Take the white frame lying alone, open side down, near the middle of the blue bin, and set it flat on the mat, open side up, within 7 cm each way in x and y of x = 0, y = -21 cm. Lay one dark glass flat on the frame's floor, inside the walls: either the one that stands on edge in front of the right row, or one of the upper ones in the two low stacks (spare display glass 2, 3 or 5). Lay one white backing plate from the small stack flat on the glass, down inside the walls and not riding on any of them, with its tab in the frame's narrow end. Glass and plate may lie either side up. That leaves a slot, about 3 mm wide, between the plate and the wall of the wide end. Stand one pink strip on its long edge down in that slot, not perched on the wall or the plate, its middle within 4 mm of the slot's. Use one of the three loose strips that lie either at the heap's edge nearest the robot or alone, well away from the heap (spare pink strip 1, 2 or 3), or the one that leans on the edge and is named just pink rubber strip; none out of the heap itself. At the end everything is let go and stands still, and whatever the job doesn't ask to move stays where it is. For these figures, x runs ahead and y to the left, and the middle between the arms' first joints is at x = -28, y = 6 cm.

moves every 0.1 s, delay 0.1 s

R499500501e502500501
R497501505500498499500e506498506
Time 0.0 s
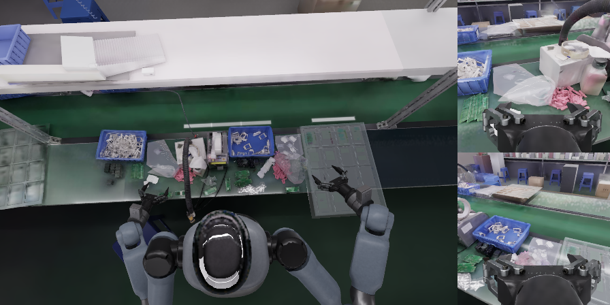C572 R599756320463558572590502544103e607728179 L406795306514559579598502481104e433760163

R492502510499495499500e514496512
R489503516499492498500e521494519
R487505520499491498500e525493525
R483506523498489498500e528491531
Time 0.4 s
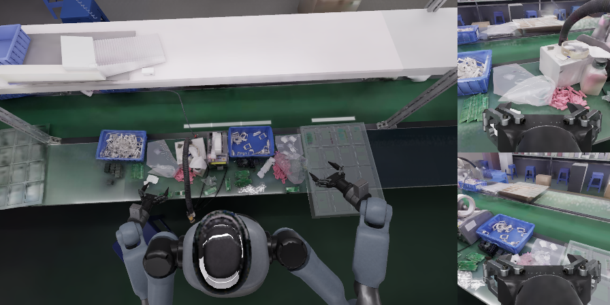C572 R595757324458560568586501552103e612726185 L406795306514559579598502481104e433760163

R479507526498487496500e531488539
R475508528498485495500e532485545
R471510529497484495500e532482552
R468512530496483494500e530480558
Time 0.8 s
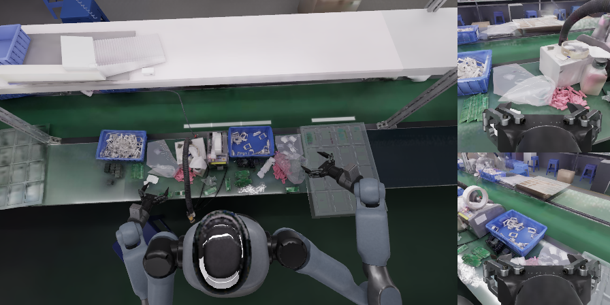C572 R585760335449564557574498568103e624721202 L406795306514559579598502481104e433760163

R465514530496482493500e526478564
R463515529496481492500e521475568
R462517527496481490500e514472571
R461518525496480489500e507470574
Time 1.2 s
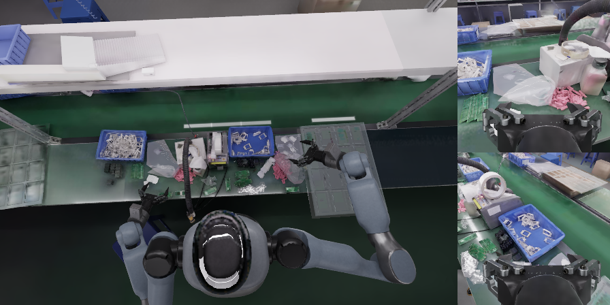C572 R569766346444573539552495585103e633711229 L406795306514559579598502481104e433760163

R460520522496480489500e500469576
R460522520496480488500e491470576
R463521518497481486500e483467575
R464519518497481486500e475467572
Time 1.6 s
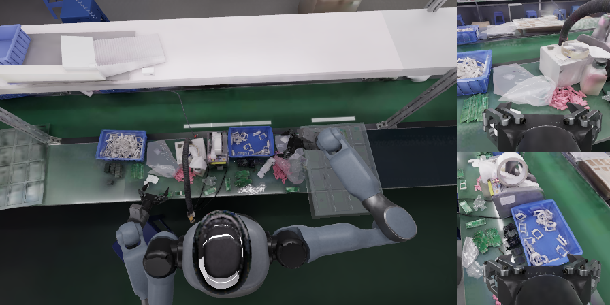C572 R552774354448584519524493597103e631698259 L406795306514559579598502481104e433760163

R466520516498481485500e468468569
R469520514499481485500e462470564
R472519512499482485500e458472557
R475517513499484485500e454474552
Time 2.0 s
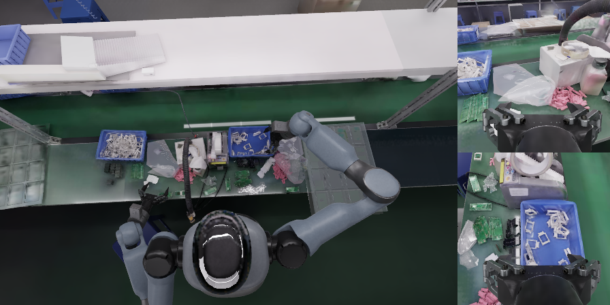C572 R537783358464593504495493600103e617686287 L406795306514559579598502481104e433760163

R476515512500484486500e452477545
R479513511501485487500e452479538
R481511510501486487500e453482532
R483508510502488488500e455485526
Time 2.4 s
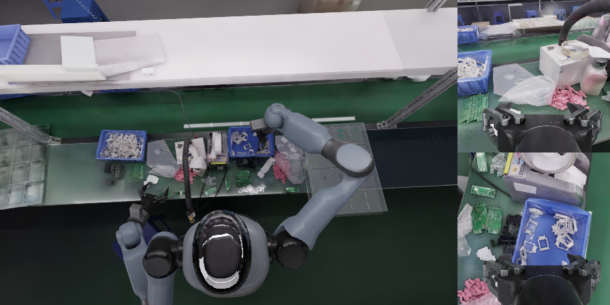C572 R527789362483598499471496596103e598676304 L406795306514559579598502481104e433760163

R485506509502489490500e460487520
R489505508502491491500e465490515
R491504507501493493500e471493512
R493502505501495495500e479495508
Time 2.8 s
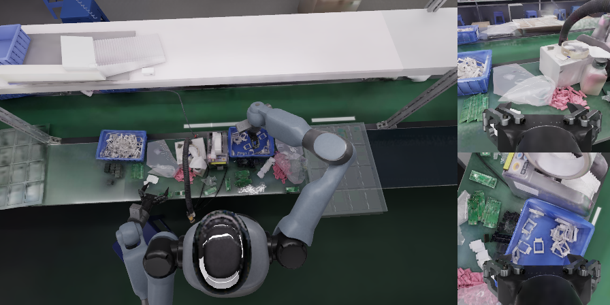C572 R521792364496600499456499590103e582672312 L406795306514559579598502481104e433760163

R497501505501497497500e488497504
R500500503e495498501
R501499502
hold
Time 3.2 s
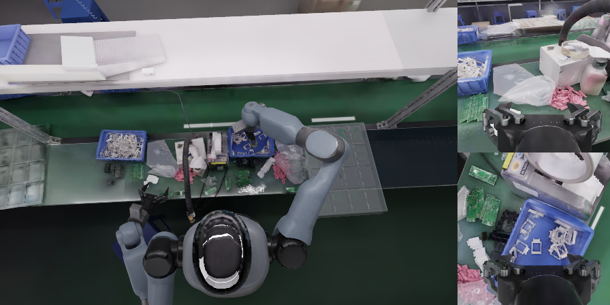C572 R519793365500600500453500588103e577671313 L406795306514559579598502481104e433760163

hold
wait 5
R501503500500501500460 L500494504501501500460
R501506500500501500460 L499488509502501499460
R502514500500500500460 L499473519504502499460e467500508
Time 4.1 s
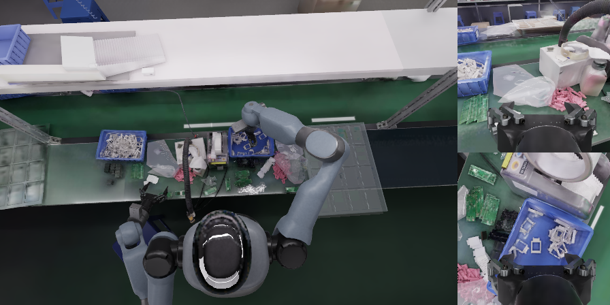C572 R520793366500600500453500588084e577671314 L406794307515559580598502480085e431761164

R503520500500500500460 L498462527505503498475e456501513
R503524499500501500471 L498456530506505499487
R502525500500501500484 L496453533507504499495
R503526500 L496453534507504498500
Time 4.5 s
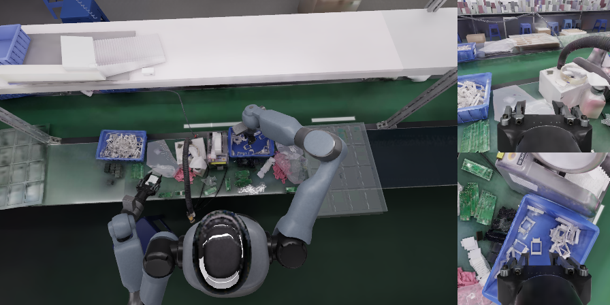C572 R520800366500600501454499589036e577674315 L405779318521552583597500476051e415762171

R503525500 L496454534507504498500e436475521
R503523500 L495455533506504499500e440474524
R502522499 L495456532505504499500
R501516500 L495457532506504499500
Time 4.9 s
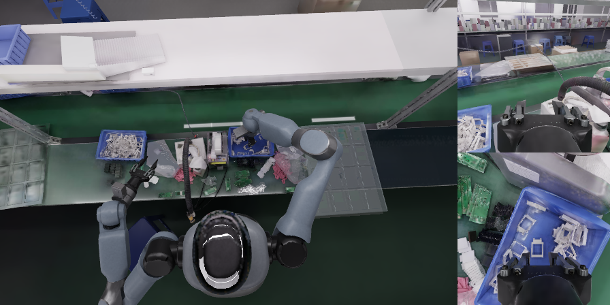C572 R522809366500600501454499589035e576679317 L405759332528543586595499469051e392755180

R500511499 L495458531506503499500
R499505501 L495470522504502498500e473480519
R500503500 L497482514503501499500e480478509
L496494506
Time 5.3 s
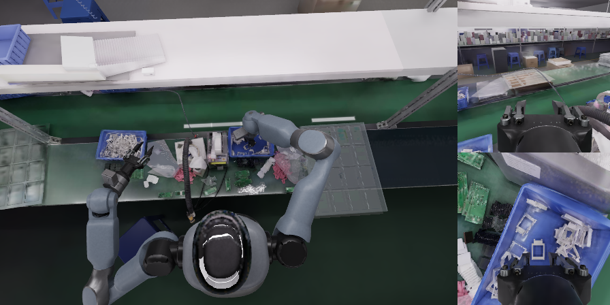C572 R522813366500600501454500589035e575682318 L403744342533535588594500465051e379750191

R500502499 L499499501
R500502499
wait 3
R500502499
R500504498
R500504497
